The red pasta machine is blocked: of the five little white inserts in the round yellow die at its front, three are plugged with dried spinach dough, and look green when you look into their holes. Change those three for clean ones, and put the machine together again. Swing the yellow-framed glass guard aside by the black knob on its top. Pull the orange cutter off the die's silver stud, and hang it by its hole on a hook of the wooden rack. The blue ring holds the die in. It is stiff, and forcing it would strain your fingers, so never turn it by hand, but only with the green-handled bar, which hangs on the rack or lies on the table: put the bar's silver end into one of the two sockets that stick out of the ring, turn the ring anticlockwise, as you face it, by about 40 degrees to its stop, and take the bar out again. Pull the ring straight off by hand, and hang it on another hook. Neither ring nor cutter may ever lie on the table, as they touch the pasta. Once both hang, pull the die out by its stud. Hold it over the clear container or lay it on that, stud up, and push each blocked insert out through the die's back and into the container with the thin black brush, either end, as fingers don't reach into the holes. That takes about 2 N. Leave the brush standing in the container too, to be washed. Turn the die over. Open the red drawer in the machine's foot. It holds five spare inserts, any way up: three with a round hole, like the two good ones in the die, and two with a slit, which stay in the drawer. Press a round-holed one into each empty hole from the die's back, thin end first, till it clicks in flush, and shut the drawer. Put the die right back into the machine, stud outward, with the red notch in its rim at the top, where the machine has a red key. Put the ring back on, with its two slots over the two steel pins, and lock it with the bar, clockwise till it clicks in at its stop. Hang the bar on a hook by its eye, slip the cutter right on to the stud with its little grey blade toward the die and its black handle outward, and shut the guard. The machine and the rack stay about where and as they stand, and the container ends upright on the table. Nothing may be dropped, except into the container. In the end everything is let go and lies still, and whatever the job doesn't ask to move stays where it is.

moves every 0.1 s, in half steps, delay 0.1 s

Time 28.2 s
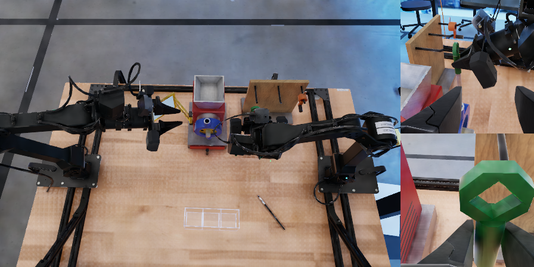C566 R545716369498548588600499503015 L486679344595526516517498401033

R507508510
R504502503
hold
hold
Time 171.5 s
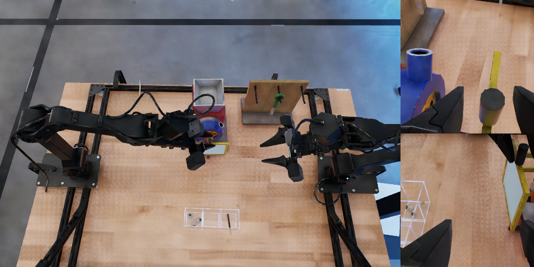C566 R543694323414551499499500600041 L509706338581557516519500402032

L460442490
L451438490
L452442492
L454450493
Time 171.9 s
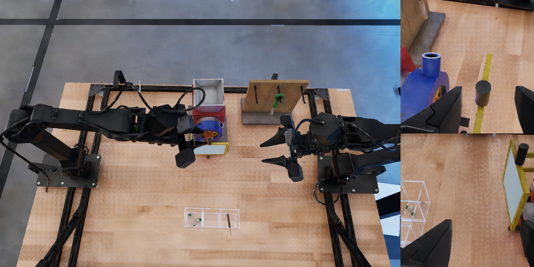C566 R543694323414551499499500600041 L501695336581557515519500402033

L467464496
L478474495
L490488498
L497496499
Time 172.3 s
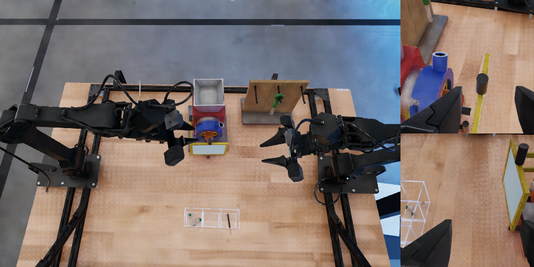C566 R543694323414551499499500600041 L496689335581557516519500402033

hold
hold
hold
hold
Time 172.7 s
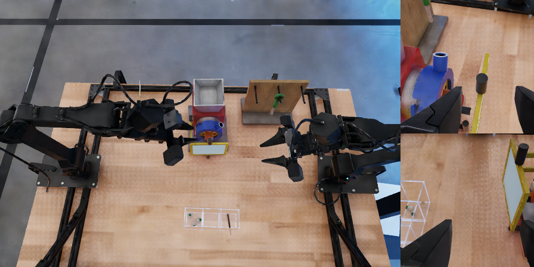C566 R543694323414551499499500600041 L495688335581557516519500402033

hold
hold
hold
hold
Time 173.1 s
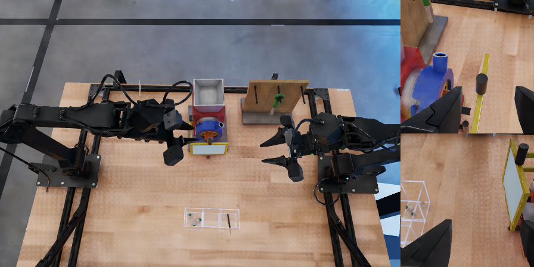C566 R543694323414551499499500600041 L496688335581557516519500402033

hold
hold
hold
hold
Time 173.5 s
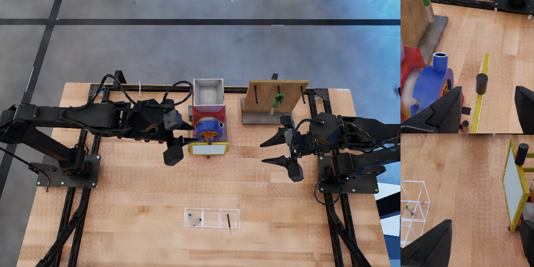C566 R543694323414551499499500600041 L496688335581557516519500402033

done
